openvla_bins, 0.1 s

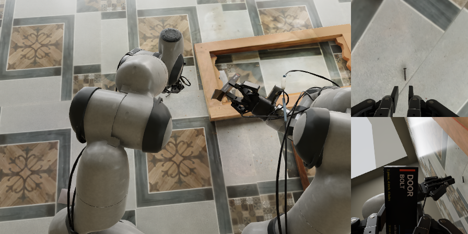R 198 -105 1124, -83 -53 19, -24 64 73, 49. L -18 -124 1290, -2 39 92, -64 -71 29, 20. Camera 1192, 1 -39 -92

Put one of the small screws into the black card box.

128 128 128 128 128 128 141 127 129 130 128 128 128 58
